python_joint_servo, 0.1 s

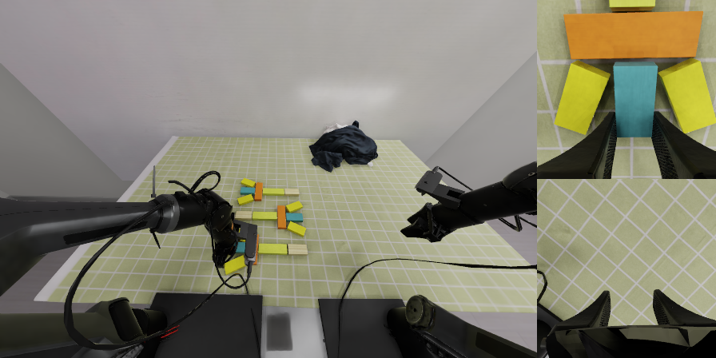R joints -34 72 -46 17 65 -81, 200 -368 117, 18 16 -97, 64 -77 -1, 45. L joints -38 90 -41 -3 45 53, 183 137 24, 1 1 -100, -100 4 -1, 29. Camera 16 28 504, 68 -1 -73, -1 -100 1
right.servo_j([-0.601, 1.257, -0.799, 0.293, 1.127, -1.417])
right.gripper.move(0.045)
left.servo_j([-0.670, 1.572, -0.722, -0.049, 0.785, 0.931])
left.gripper.move(0.029)

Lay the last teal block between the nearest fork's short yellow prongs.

right.gripper.move(0.046)
left.servo_j([-0.674, 1.605, -0.716, -0.054, 0.759, 0.928])
left.gripper.move(0.000)
